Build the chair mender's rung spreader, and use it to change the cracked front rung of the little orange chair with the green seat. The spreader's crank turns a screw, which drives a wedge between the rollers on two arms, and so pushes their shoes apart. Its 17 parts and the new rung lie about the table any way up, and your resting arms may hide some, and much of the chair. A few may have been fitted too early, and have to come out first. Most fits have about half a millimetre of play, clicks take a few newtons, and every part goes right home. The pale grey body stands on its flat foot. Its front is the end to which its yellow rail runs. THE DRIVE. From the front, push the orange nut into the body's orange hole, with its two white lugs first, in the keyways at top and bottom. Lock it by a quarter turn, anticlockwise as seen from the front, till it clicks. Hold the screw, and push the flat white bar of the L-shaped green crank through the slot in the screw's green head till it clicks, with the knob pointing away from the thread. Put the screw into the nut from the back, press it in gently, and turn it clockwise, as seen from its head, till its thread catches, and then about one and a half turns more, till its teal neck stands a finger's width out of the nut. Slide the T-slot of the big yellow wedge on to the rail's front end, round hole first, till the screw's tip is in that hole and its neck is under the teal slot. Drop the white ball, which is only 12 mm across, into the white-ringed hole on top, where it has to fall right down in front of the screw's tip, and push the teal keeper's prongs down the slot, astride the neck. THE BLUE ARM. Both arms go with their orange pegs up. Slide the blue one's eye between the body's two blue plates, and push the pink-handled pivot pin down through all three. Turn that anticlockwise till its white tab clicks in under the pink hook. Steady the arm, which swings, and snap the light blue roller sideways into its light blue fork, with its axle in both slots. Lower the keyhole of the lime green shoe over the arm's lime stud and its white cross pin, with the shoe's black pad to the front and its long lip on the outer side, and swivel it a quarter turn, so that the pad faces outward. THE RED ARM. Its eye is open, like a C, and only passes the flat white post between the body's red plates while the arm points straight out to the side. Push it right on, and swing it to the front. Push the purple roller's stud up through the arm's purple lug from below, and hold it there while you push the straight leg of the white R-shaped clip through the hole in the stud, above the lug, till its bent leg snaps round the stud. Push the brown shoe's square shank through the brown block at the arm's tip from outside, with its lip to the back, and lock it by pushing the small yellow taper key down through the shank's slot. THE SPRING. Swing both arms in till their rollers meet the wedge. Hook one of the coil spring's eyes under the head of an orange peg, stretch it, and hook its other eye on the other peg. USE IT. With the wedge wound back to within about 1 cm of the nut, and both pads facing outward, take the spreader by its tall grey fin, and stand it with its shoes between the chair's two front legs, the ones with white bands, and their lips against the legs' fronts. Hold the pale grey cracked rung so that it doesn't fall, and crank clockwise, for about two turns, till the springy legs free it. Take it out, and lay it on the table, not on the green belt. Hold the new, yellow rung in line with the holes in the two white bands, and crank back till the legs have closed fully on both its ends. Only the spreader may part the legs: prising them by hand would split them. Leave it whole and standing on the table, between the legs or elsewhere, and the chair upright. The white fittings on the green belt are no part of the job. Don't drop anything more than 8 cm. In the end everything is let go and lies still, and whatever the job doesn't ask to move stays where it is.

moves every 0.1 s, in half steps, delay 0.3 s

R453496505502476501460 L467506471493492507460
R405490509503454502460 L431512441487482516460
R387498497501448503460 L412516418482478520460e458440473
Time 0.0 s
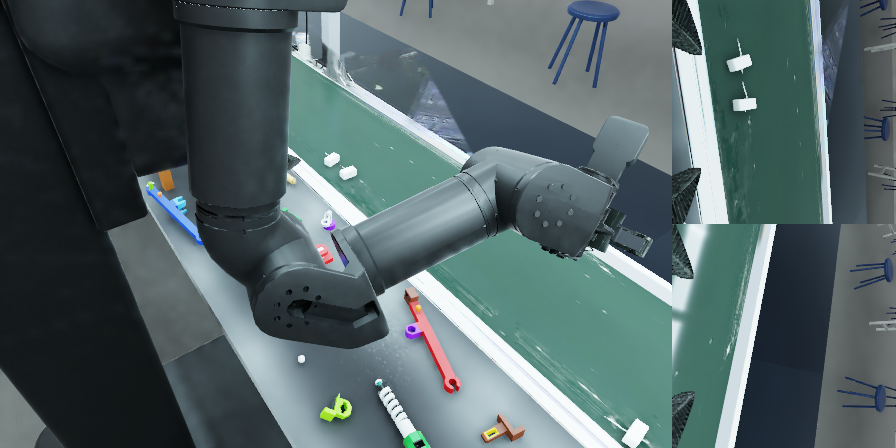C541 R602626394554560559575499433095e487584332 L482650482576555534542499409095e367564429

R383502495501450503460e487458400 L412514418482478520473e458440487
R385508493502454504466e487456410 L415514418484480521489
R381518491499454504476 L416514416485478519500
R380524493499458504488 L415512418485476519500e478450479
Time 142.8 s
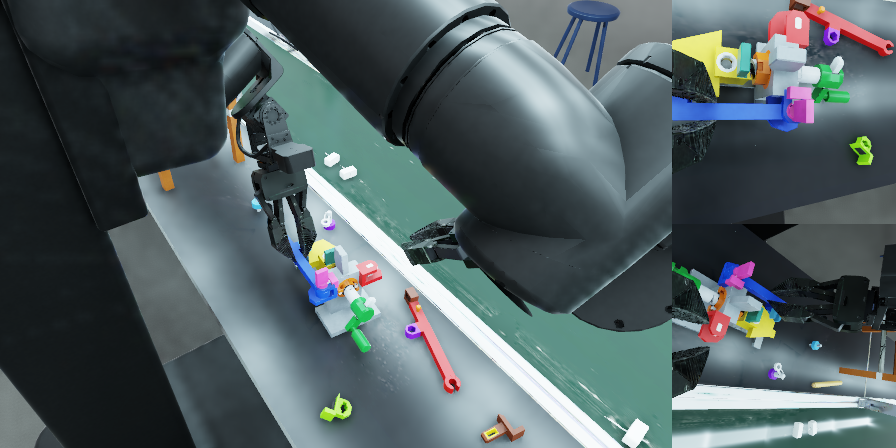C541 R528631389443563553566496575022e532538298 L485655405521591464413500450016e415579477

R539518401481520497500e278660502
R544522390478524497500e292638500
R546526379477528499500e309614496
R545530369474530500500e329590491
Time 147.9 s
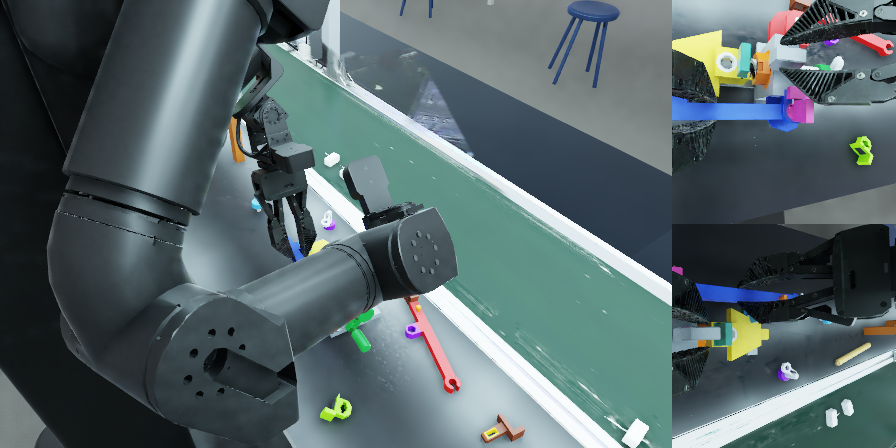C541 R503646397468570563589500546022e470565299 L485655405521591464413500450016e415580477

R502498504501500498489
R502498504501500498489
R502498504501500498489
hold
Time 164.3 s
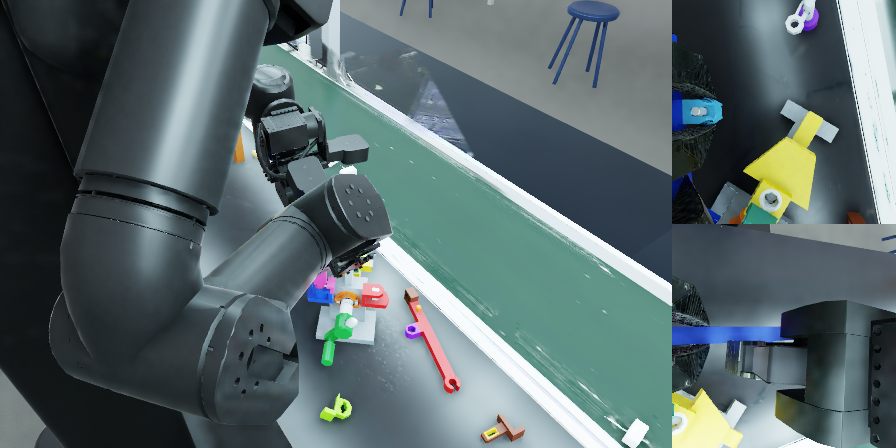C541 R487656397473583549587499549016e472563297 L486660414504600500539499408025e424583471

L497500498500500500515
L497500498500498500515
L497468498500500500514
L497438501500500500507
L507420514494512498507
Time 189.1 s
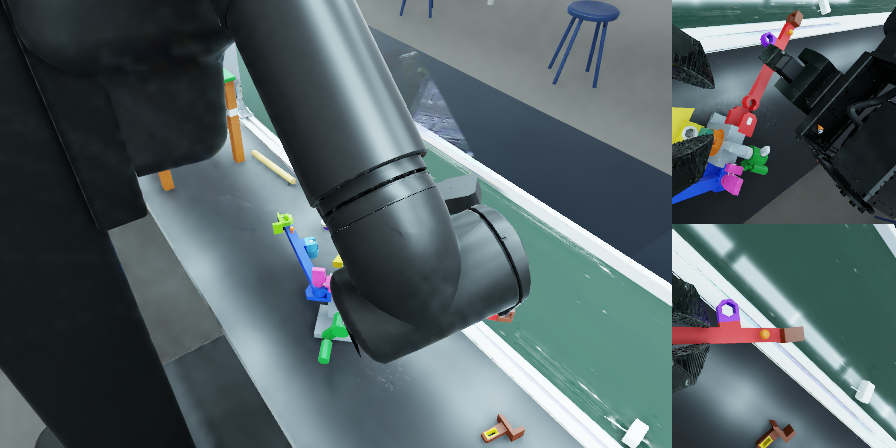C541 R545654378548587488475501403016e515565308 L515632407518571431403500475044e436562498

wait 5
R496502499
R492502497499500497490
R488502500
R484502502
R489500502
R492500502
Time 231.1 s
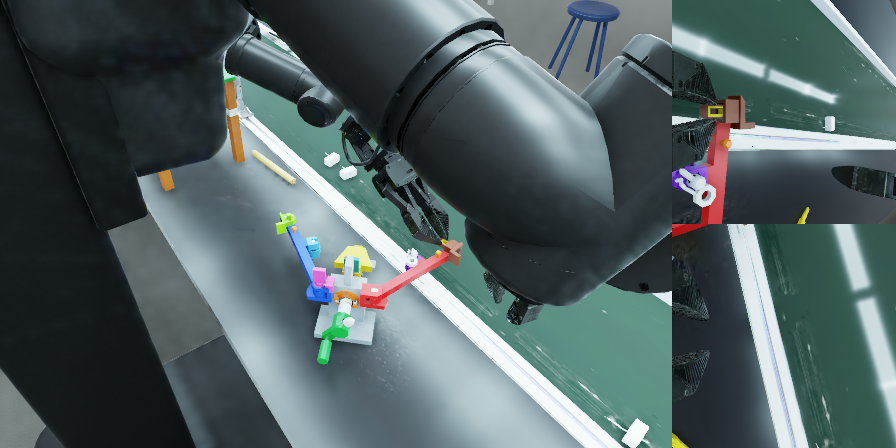C541 R562642363498600506542506409029e534536299 L550653413554558439425499433014e441577477

R476510431478432471500
R470514437476432475500
R466516435472432477500
R465520441468432479500
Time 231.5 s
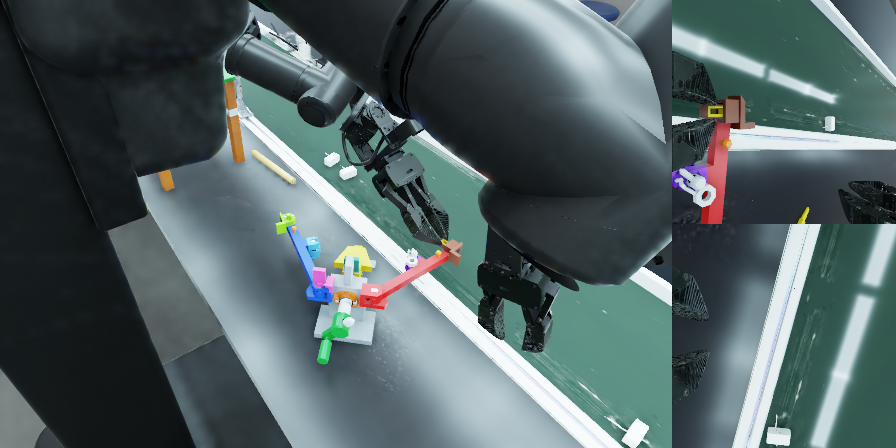C541 R562644349521598497579481442029e533527294 L550653413554558439425499433014e441577477

R461522443464434481500
R457526453463436483500
R455528456462438485500
R450532460458438487500
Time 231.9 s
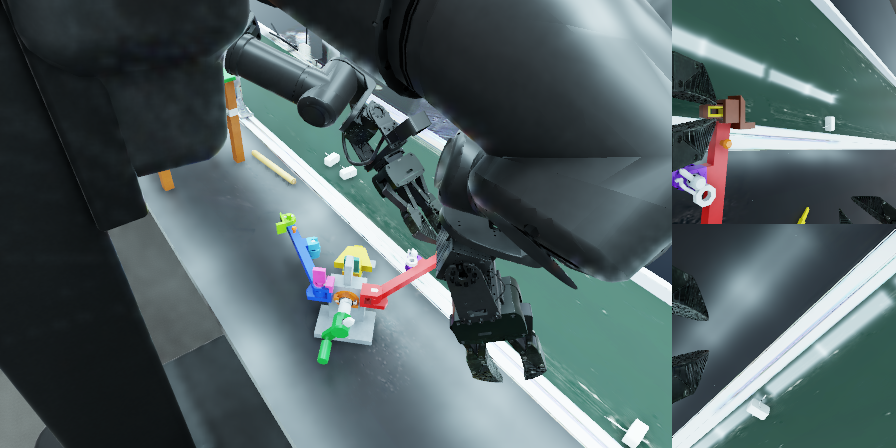C541 R560646336543590493590456493029e530526292 L550653413554558439425499433014e441577477

R448534463456440488500
R444540473452442490500
R447544475452442493500
R469528496470466495500
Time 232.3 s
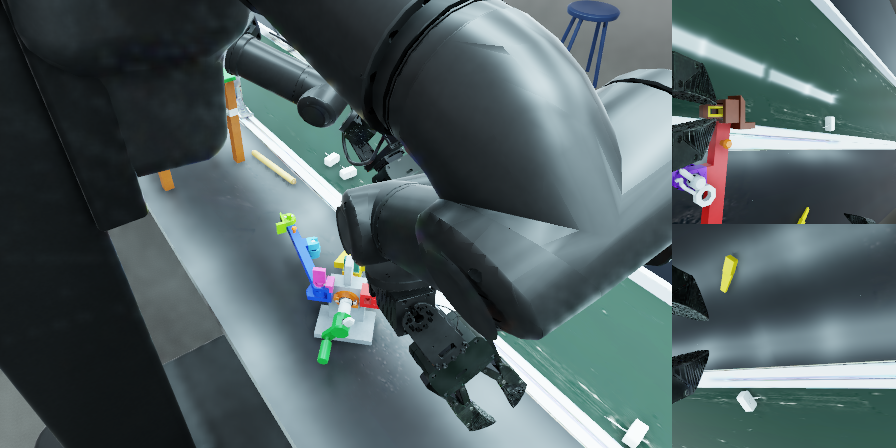C541 R555650327560580491573450546029e526536292 L550653413554558439425499433014e441577477

R462530485458466491500e413574498
R437542480439456487500e409596519
R411556475421440486500e407610539
R393564480407428484500e402612548
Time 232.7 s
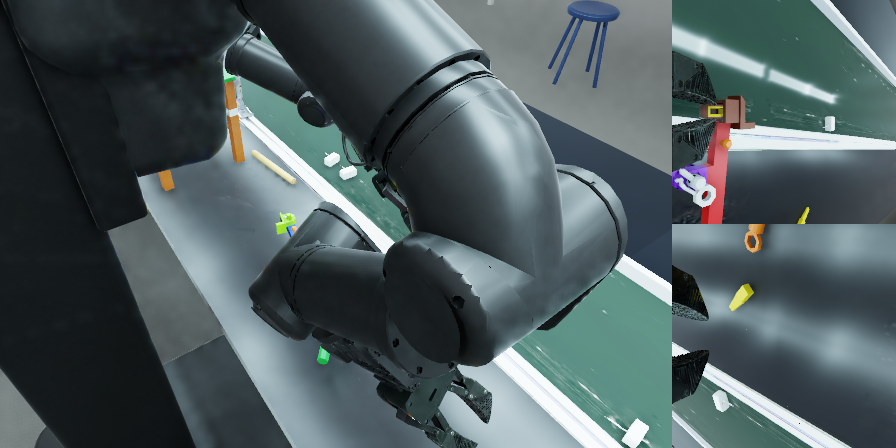C541 R550656325567574492552461576029e522548296 L551653413554558439425499433014e441577477

R402548486421438486500e418590542
R420530483439452487500e436566532
R442516483459468490500e454542522
R469508489480486494500e476520511
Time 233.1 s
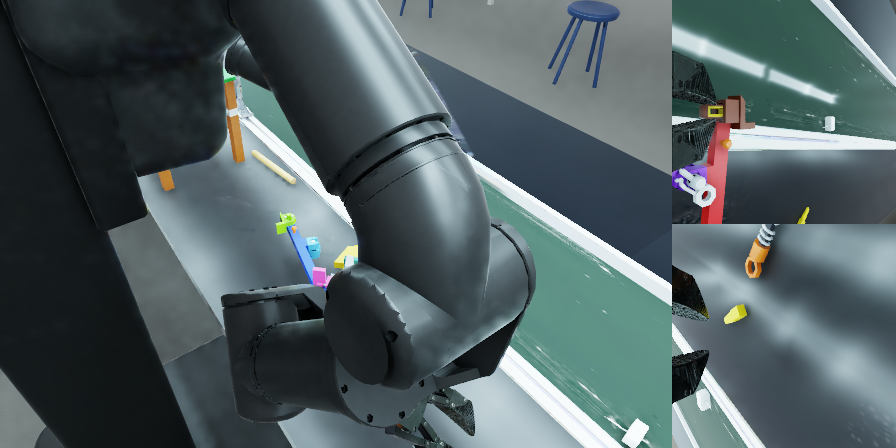C541 R545663323571569487536480591029e513558299 L551653413554558439425499433014e441577477

R493504496
hold
hold
hold
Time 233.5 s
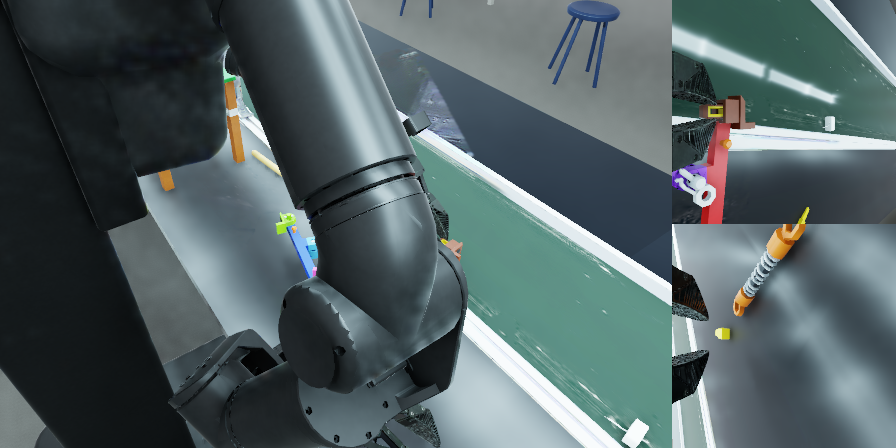C541 R537666321577562486518500598029e506565302 L551653413554558439425499433014e441577477

hold
R516508494501504506500
R530514491503508509500
R529506495503506507500
R526506498
R524510497502504504500e497488486
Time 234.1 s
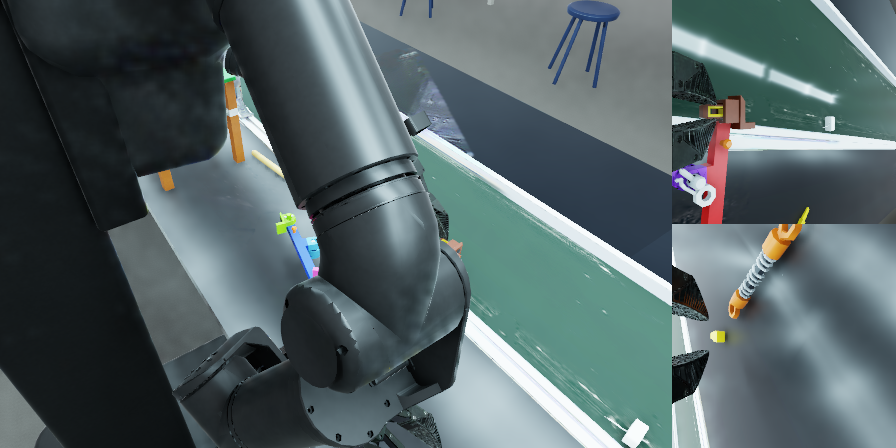C541 R538667320575564484521500598029e507564302 L551653413554558439425499433014e441577477

R524510497e494488484
R514504490
R508506491
R511508495
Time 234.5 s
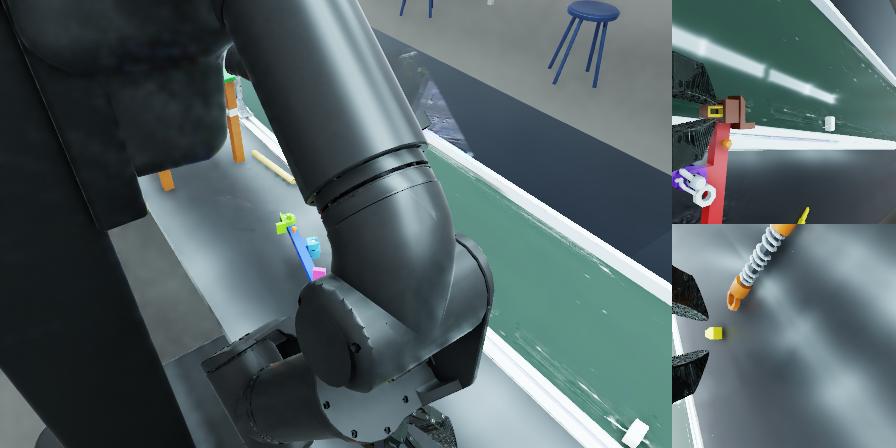C541 R543670320572567483523499597029e510562301 L551653413554558439425499433014e441577477

R512510496499500502500
R511510498
R514506500
R511504498e492500495
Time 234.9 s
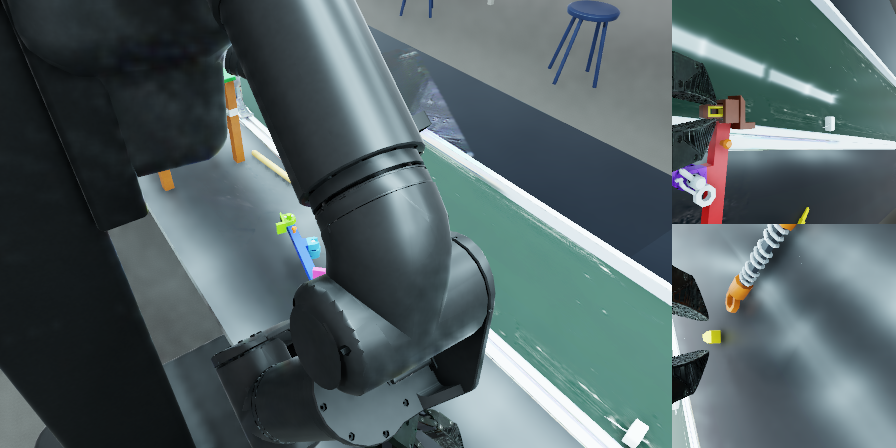C541 R545671319572568483524500597029e509561300 L551653413554558439425499433014e441577477

R506500499e492500495
R498500496
hold
hold
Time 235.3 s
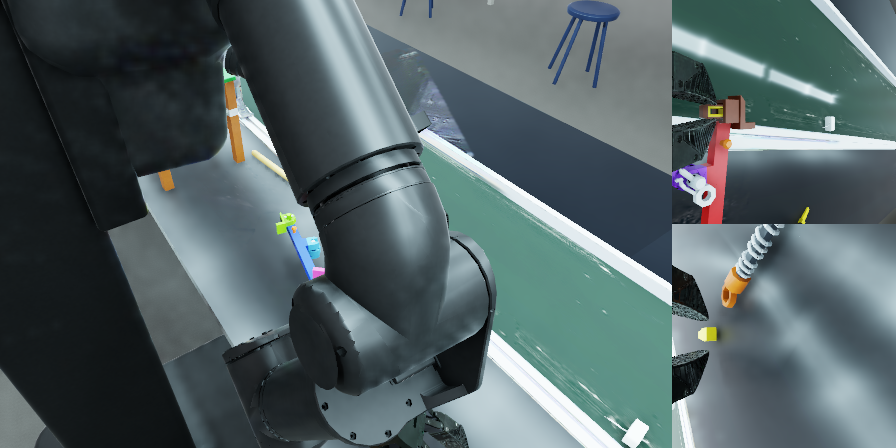C541 R547673319571568483524500597029e509561300 L551653413554558439425499433014e441577477

hold
R500502500
R500506500
R500508500
R500508500
R500506500
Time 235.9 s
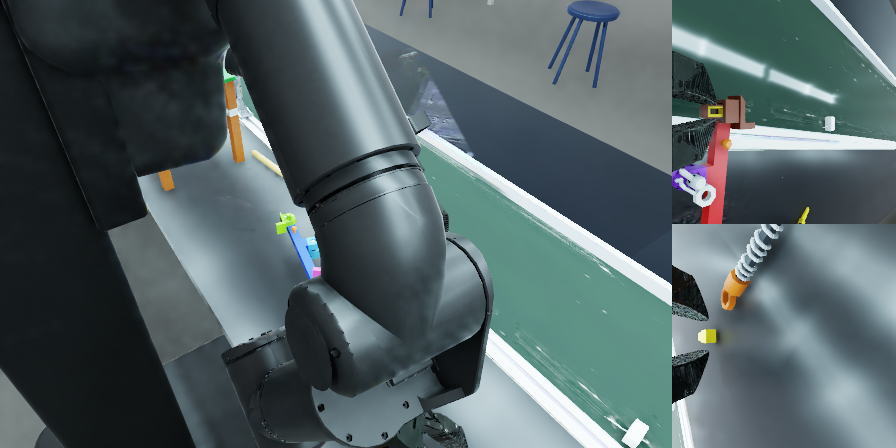C541 R547673318571568483524500597029e508562300 L551653413554558439425499433014e441577477

hold
R502500501500500500471
R502500501500500500471
R500500500500500500479
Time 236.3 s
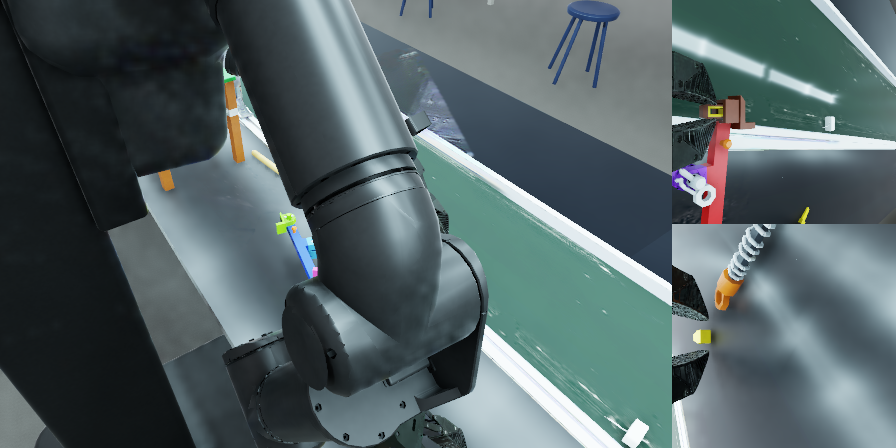C541 R547674318571568483524500597029e508562300 L551653413554558439425499433014e441577477

R500500500500500500488
R500500500500500500488
R500500500500500500488
hold
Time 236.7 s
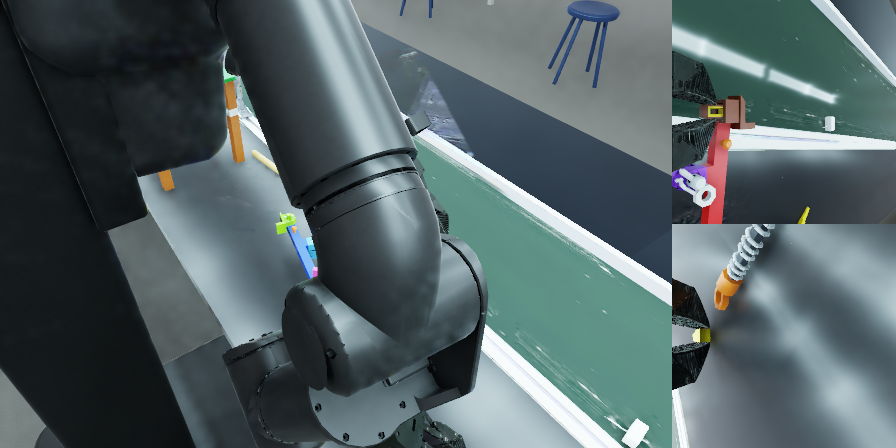C541 R547674318571568483524500597012e508561300 L551653413554558439425499433014e441577477

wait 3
R502466501502502501490
R502430504
R520422525516518508490
R536434547531534518490
R554438581545546522490
R560440590548550525490
R559442599550552526490
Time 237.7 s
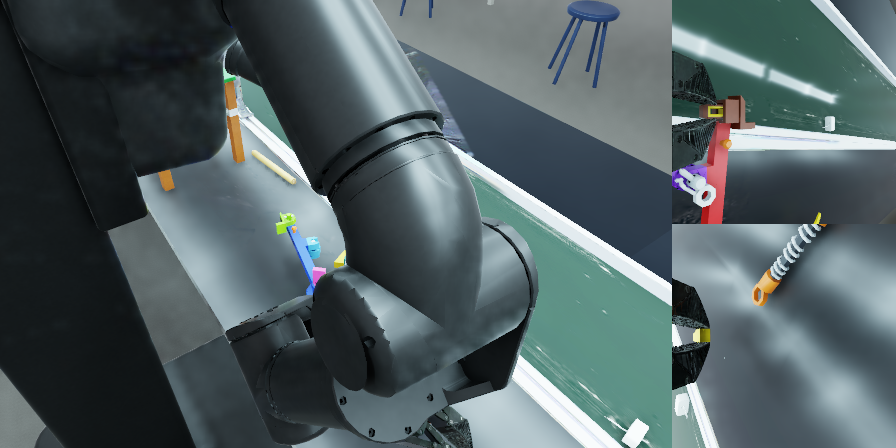C541 R547663321565573481534495594012e514553296 L551653413554558439425499433014e441577477

R557444592547552524490
R540460562530532513490
R536462565529534514490
R520470571537550527490
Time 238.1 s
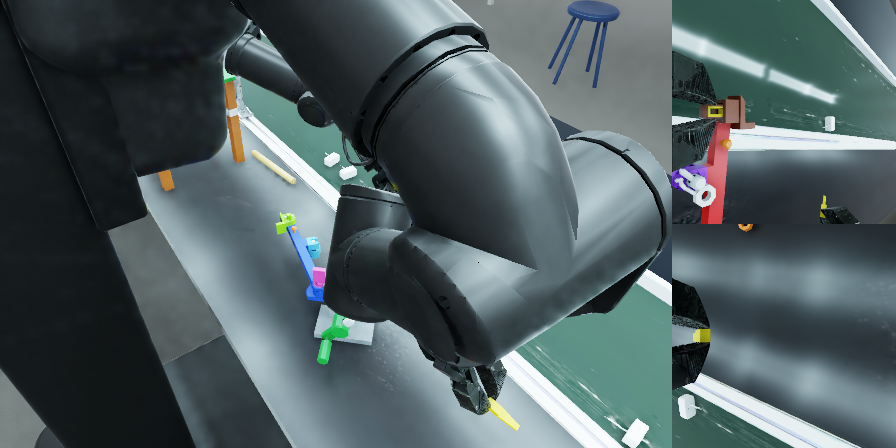C541 R555655337542590487568479570012e524541293 L551653413554558439425499433014e441577477

R538456592543558526490e501496498
R529460586542560527490e488518500
R514470581540562531490
R509476578538562532490
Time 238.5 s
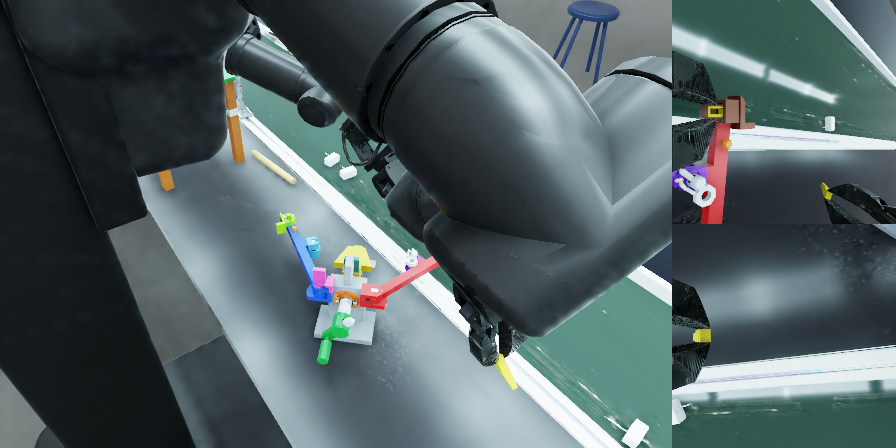C541 R560648351524597499590479539012e527536293 L551653413554558439425499433014e441577477

R506476578540562531490
R500478579540562531490
R492480581541562532490
R490480584542562530490
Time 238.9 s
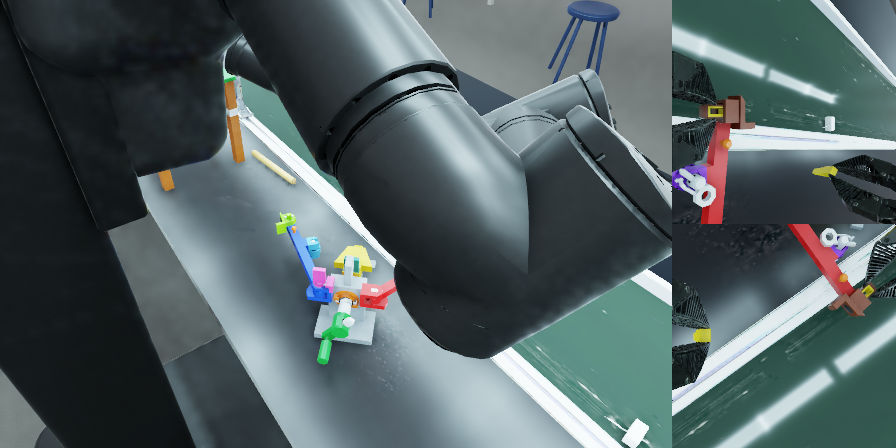C541 R562642368505598521600497493012e523544295 L551653413554558439425499433014e441577477

R480480585543564529490
R472480587545564530490
R463484596541560517490
R461484603533560505490e346576602
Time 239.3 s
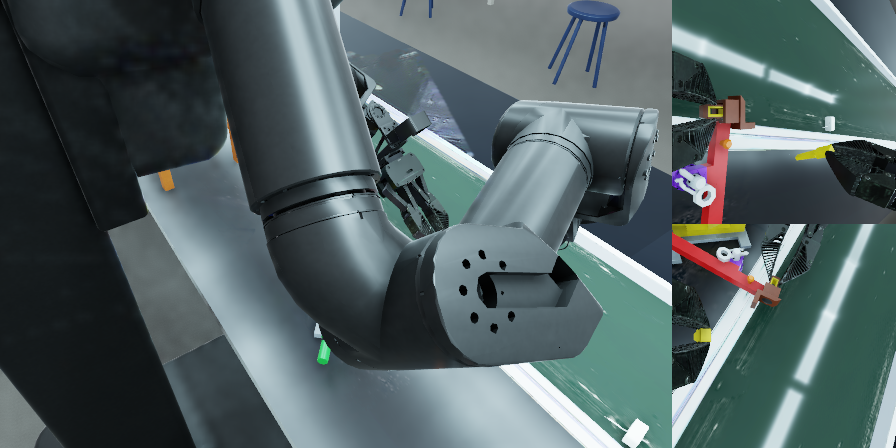C541 R561638384500588547586525455012e509562302 L551653413554558439425499433014e441577477

R455492595503536478490
R463502574470516454490
R460496572457498445490
R456498567454492446490e496504514
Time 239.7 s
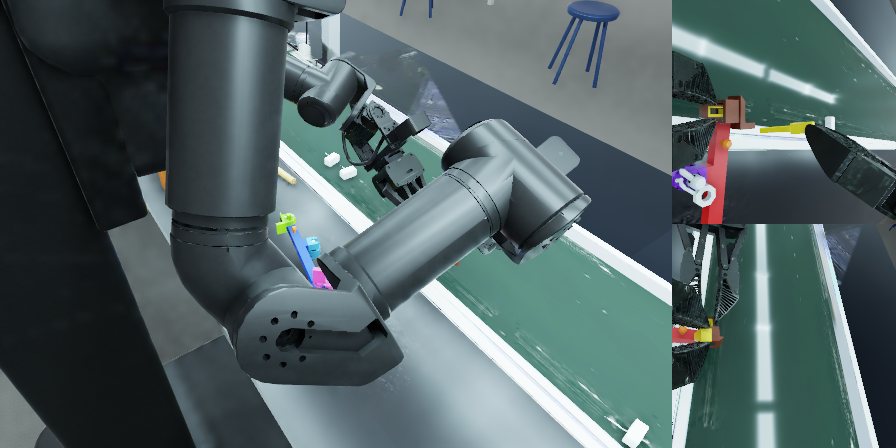C541 R556635401519577561561540431012e485579318 L551653413554558439425499433014e441577477

R468498546475492469490e512502500
R478502526494492494490
hold
hold
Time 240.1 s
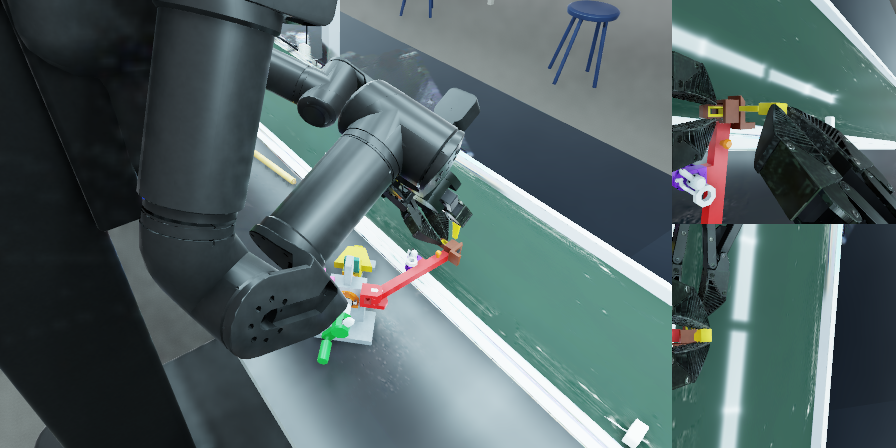C541 R551636412550578537565495424012e475581324 L551653413554558439425499433014e441577477

hold
hold
R497506498
R497512498501498503490
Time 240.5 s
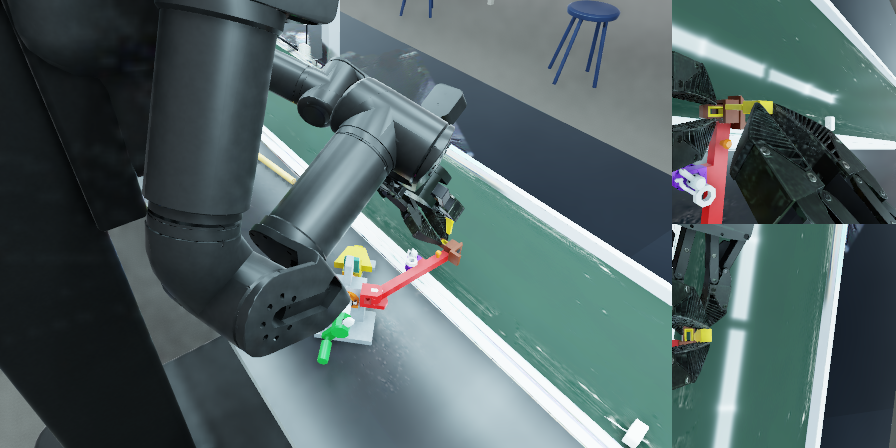C541 R550636413550578537566493425012e476581324 L551653413554558439425499433014e441577477

R497510498
R498510496e518496483
R499512497e520494480
R500512493
R498504499
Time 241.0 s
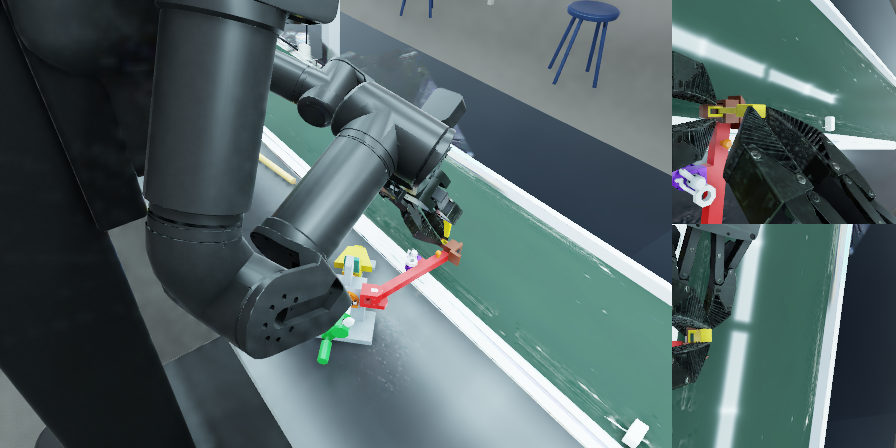C541 R549637413549578538567494426012e476581323 L551653413554558439425499433014e441577477

hold
hold
hold
hold
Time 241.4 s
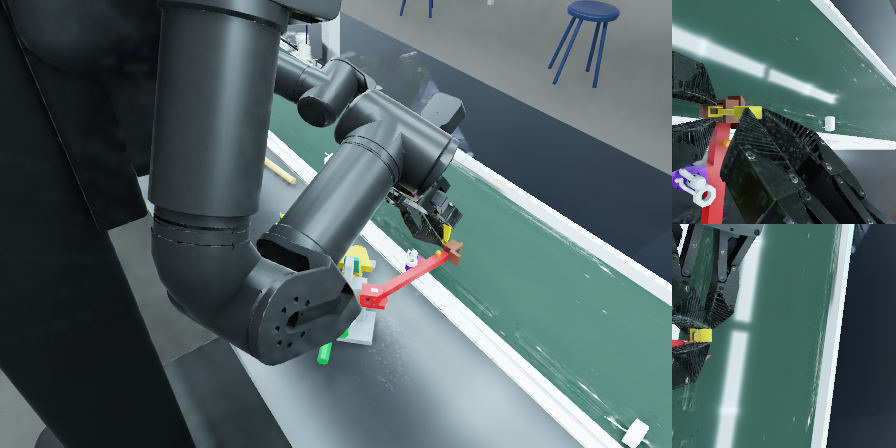C541 R549639413549578538567494426012e478580321 L551653413554558439425499433014e441577477

R500506500
R500512500
R498516499
R498516499
R499516497e517496489
R501516498e520496487
R502516497
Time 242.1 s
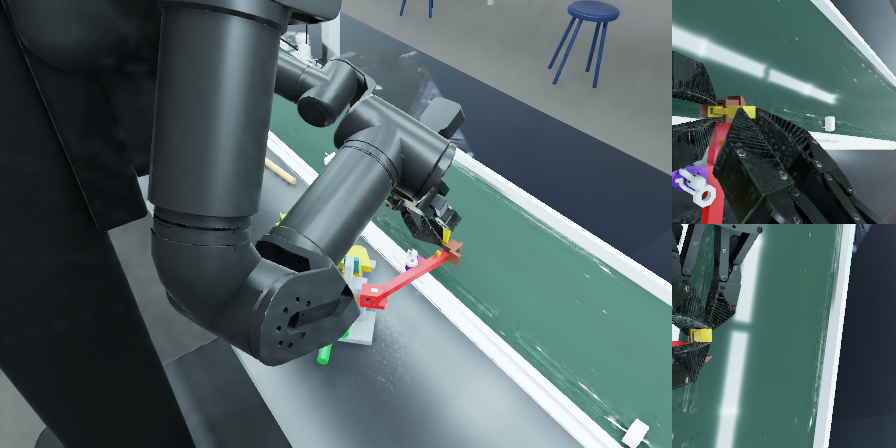C541 R549641413549578538567494426012e479580320 L551653413554558439425499433014e441577477

R501516498
R501516498
R501516498
R501514498
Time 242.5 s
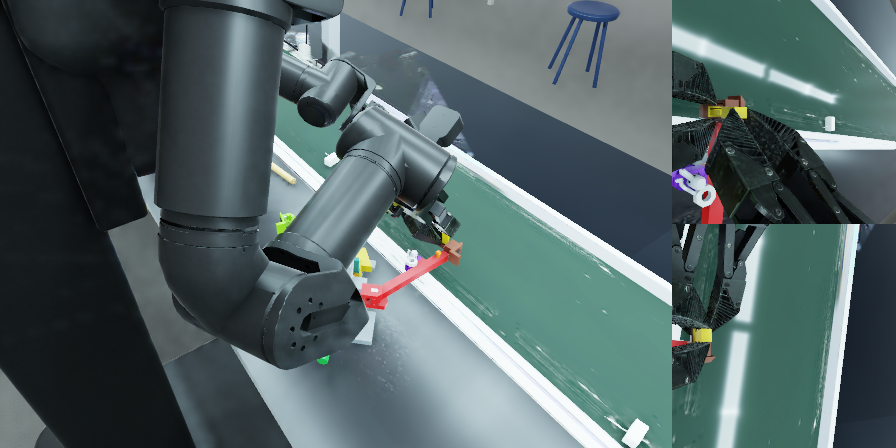C541 R549643413549578538567494426012e481579318 L550653413554558439425499433014e441577477

R501514498
R500510500
R500500500
R500500500 L501496498
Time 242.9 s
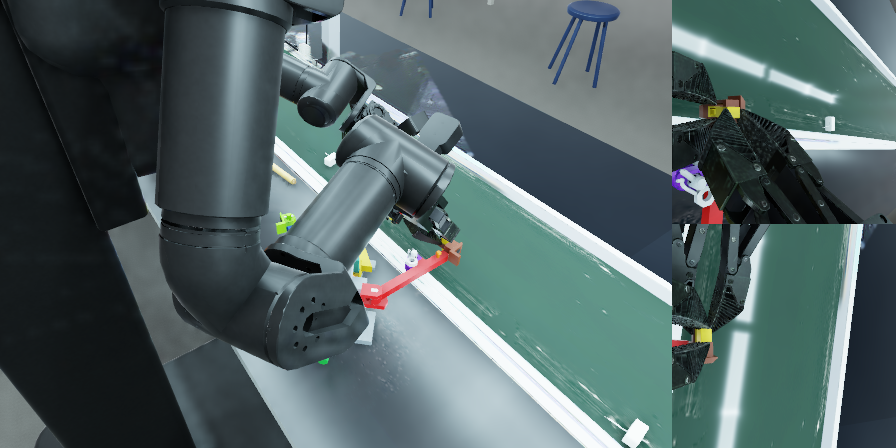C541 R550646412549578538567494426012e481579318 L550653414554558439425499433014e441577477

hold
hold
hold
R500502500500500500514
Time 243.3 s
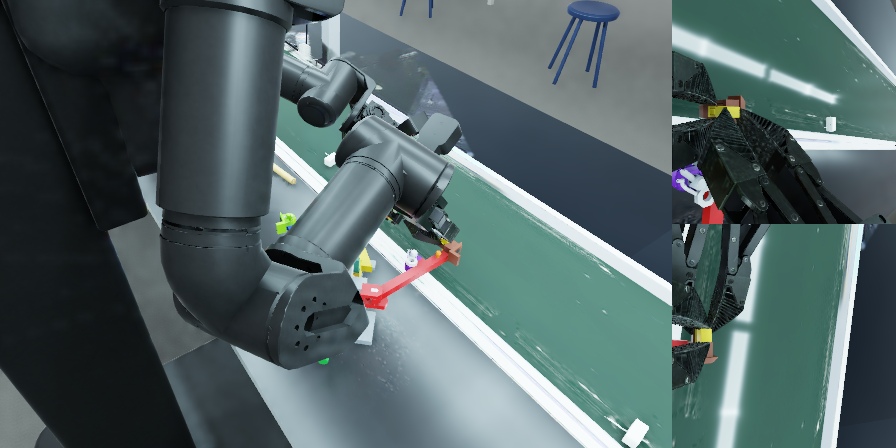C541 R550647413549578538567494426012e481579318 L550653414554558439426499433014e441577477

R501502498500500500506
hold
hold
hold
hold
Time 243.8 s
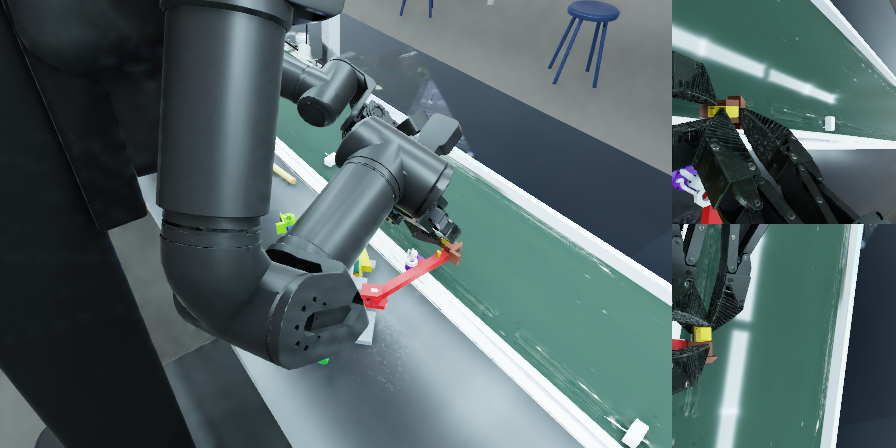C541 R550647412550578538567494426018e481579318 L550653413554558439425499433014e441577477

R487478484
R476454467
R474464437500506500513
R473488418500512500513
R467516397499516502510
R467528387498516503500
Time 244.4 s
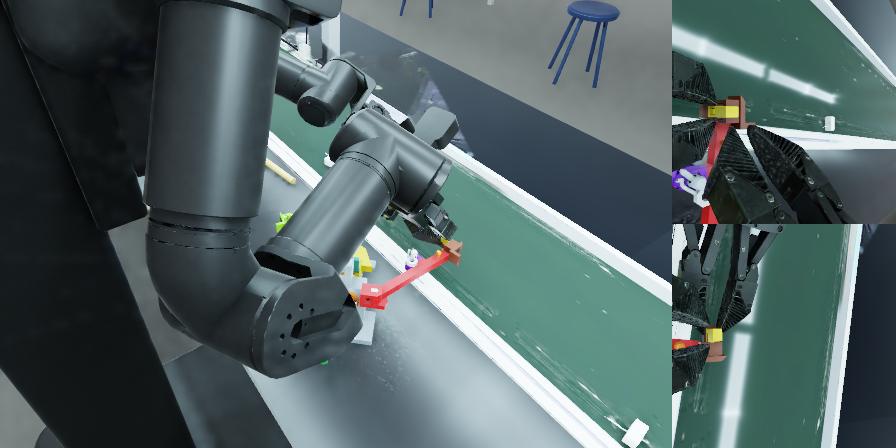C541 R547642409549578538567495426019e478576314 L550653413554558439425499433014e441577477

R465536379497516505500 L489502509500490500490
R465534382498518503500 L479502522500480500490
R463536378498518503500 L468506527502476501490
R460536378497518505500 L467504524500478500490
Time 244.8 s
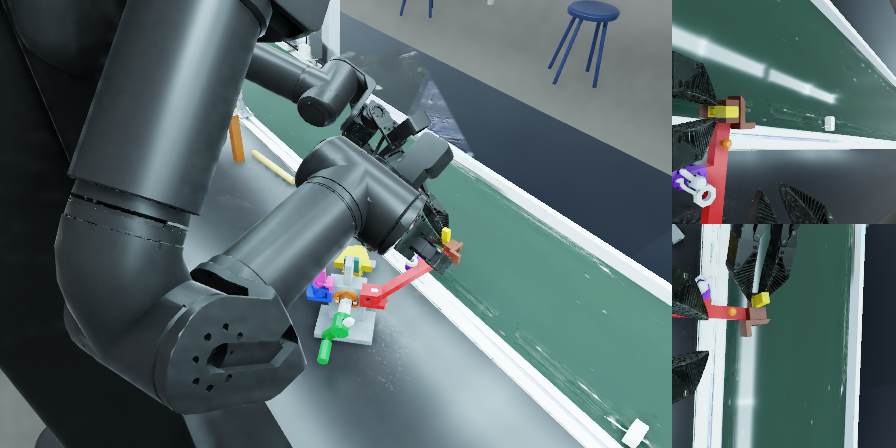C541 R542643393552578535559497420030e468567303 L550653413554558439425499433014e441577477

R463534378495518504500 L469500522500478500490
R465534382496518502500 L465504525499476502490
R465534382499518502500 L465502520499478502490
R465534382498518503500 L462504521499478502490
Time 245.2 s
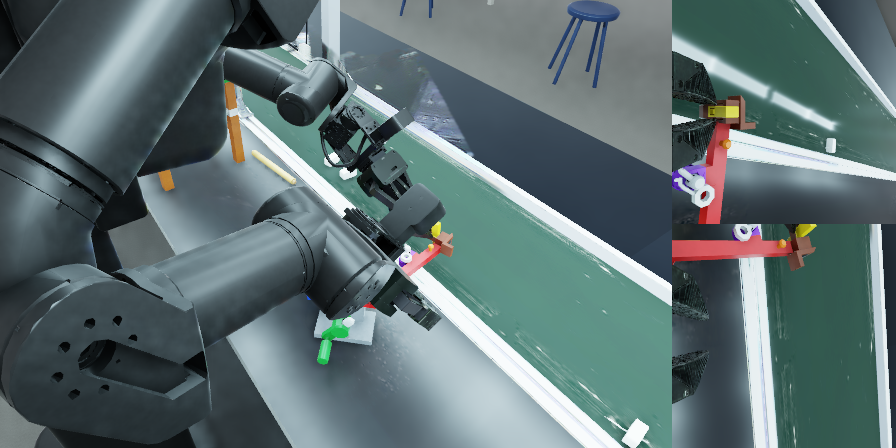C541 R536649371554579529549498413030e457554294 L547652418563558448436500423014e432578478

R464532380496520502500 L464502519500476500490
R466530384499520502500 L462504518500476500490
R466532384499518502500e487470494 L461504515499478502490
R470530382497518501500e497476491 L461504515499478502490
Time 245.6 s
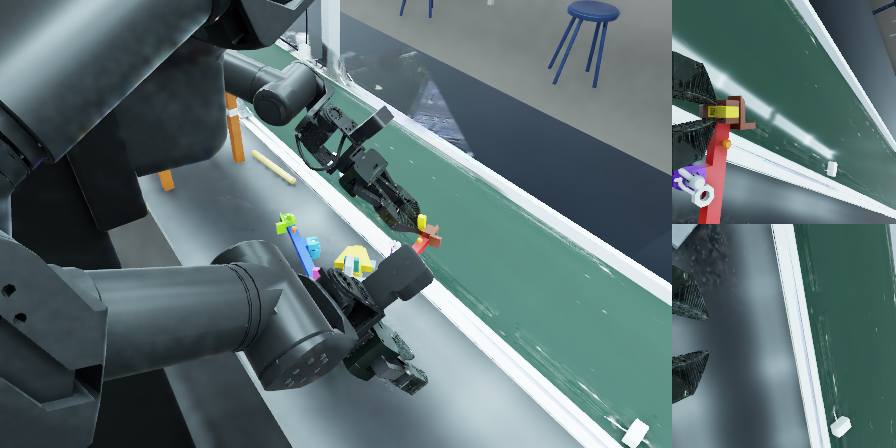C541 R529656347556580522537499407030e448542292 L540652422571558460451500413014e421579478

R468530385499516502500 L461504512499478502490
R468530388500518500500 L459504511500476500490
R482518429498512499500 L460502510500476500490
R493506474e515494488 L458504509501478503490
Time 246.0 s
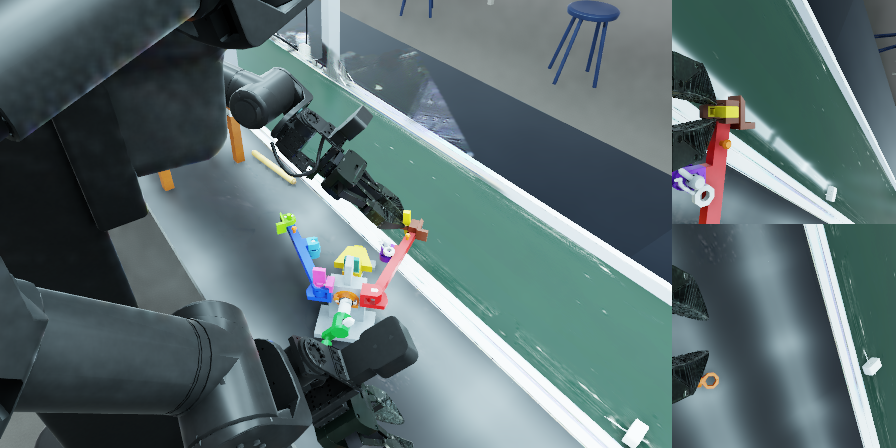C541 R523662325558580515524501403030e444537292 L533653426577558472466499406014e411580476

R506496499e520494484 L473502504499488502514
L487502501500496500513
L496502502500498500511
L496504502502500501505
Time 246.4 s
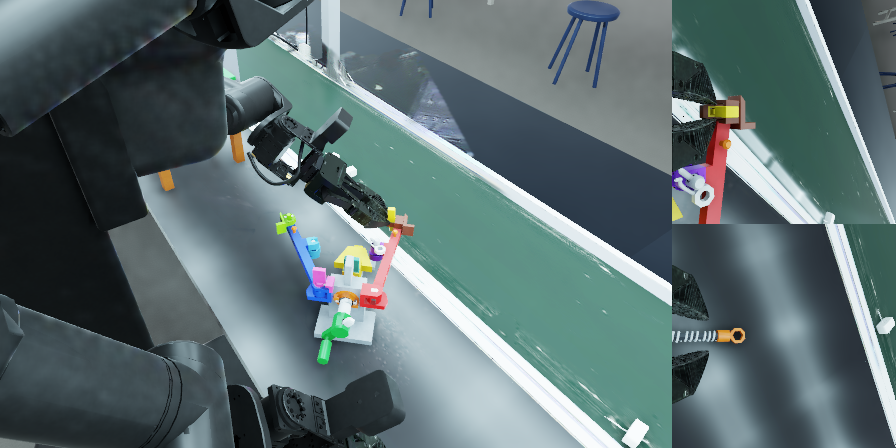C541 R520665313559580511517500402030e443537292 L526653427580558484481500402014e404580473

L498504503
L498502503
hold
hold
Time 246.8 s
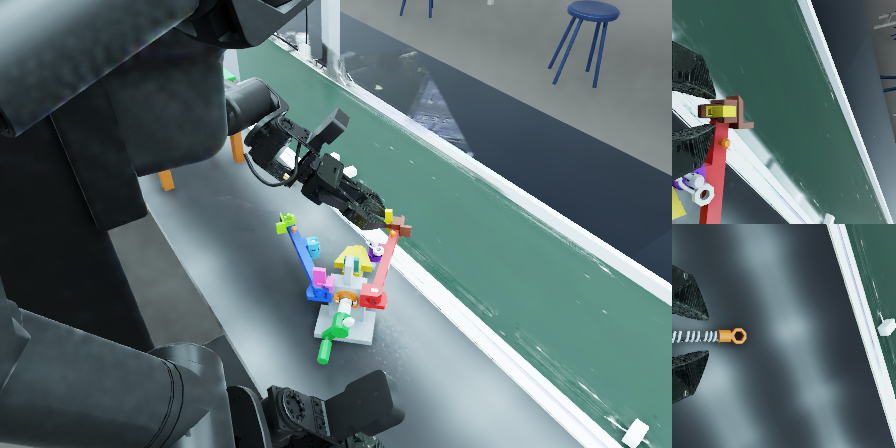C541 R520665313559580511518500402030e444536291 L526653427580558485482499402025e402579472

L477486506
L456468509
L436466503503510502506
Re514496490 L431468495506518502506
Re515496488 L427482483516540505505
L424494467522560507500
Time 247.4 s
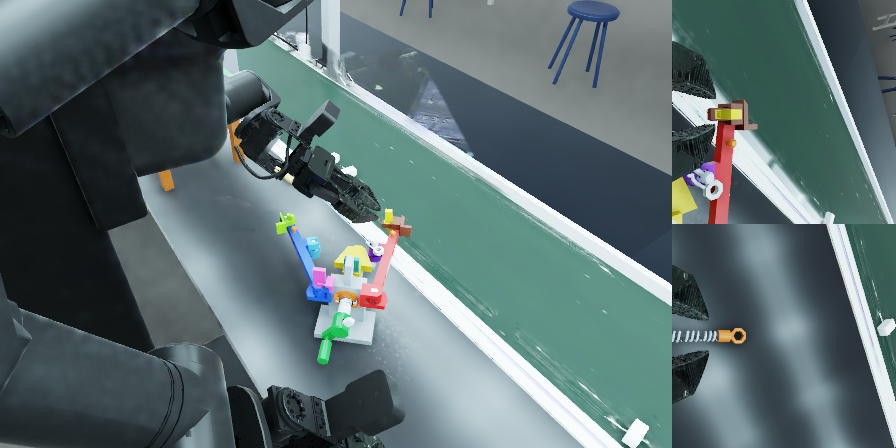C541 R520665313559580511518500402030e445536291 L520649429580558484480501402026e398576476

L433496470524564514500
L435498467523564523500
L443492463520562525500e549490535
L445494464518562524500e562498526
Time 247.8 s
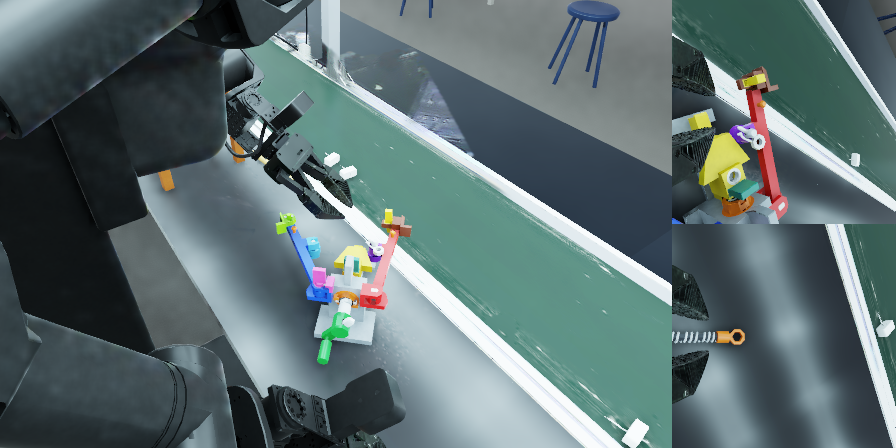C541 R520665313559580511518500402030e446536290 L505646425569565468450510414031e395568487

L443498453514562526500
Re513498492 L443500448511564527500
Re512498493 L473498468506538513500
L499500494503510502500
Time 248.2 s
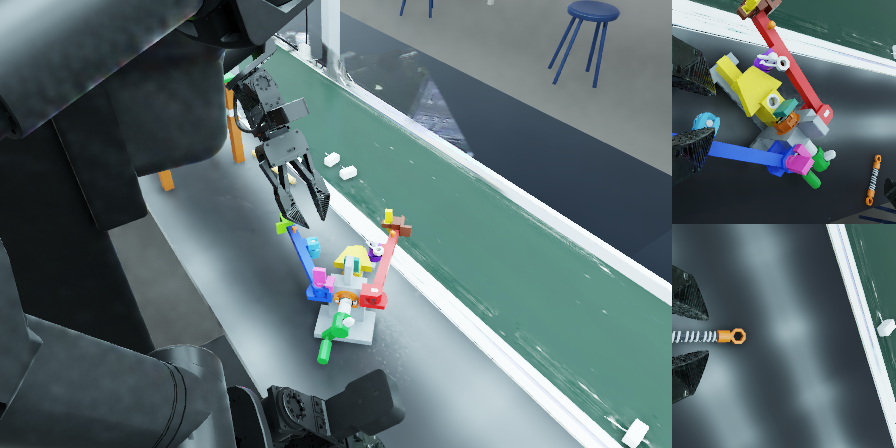C541 R520665313559580511518500402030e446536290 L490647417535581453416506446031e405566494

L499504502
hold
hold
hold
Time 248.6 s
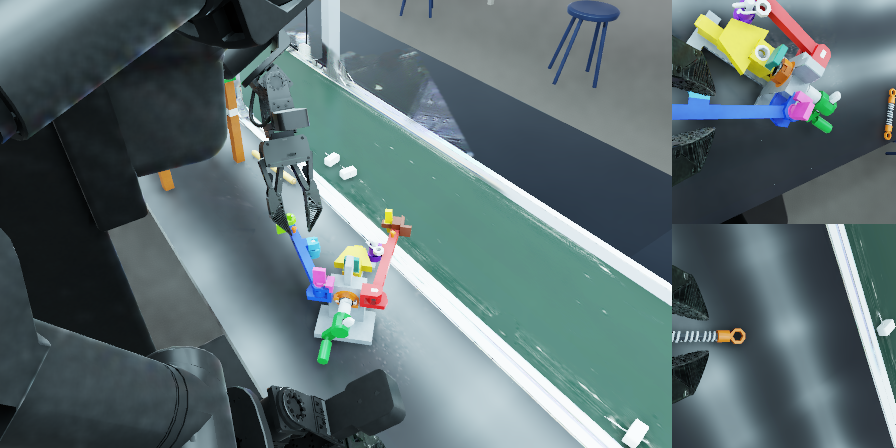C541 R520665313559580511518500402030e448536289 L485647412517585451406500466031e416566496

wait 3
R515512503
R524520504
R531522508
R523516505
R518514505
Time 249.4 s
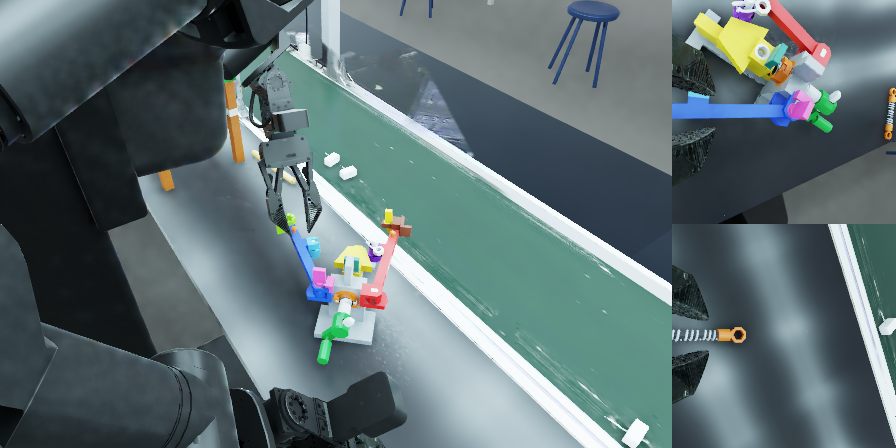C541 R521666313559580511518500402030e448537289 L485647412517585451406499466031e416566496

R514514504
R513514506
R510512507
R510512507
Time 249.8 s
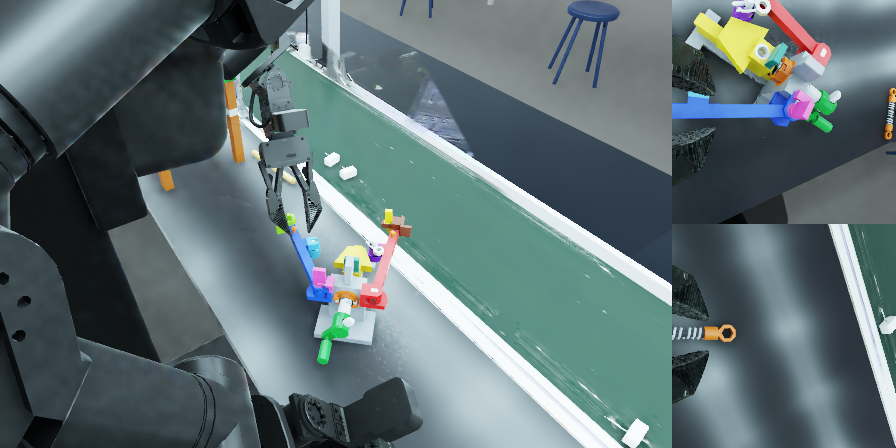C541 R525669313559580511518500402030e451541289 L485647412517585451406499466031e416566496

R511512505
R509508504
R505504503
R501502503
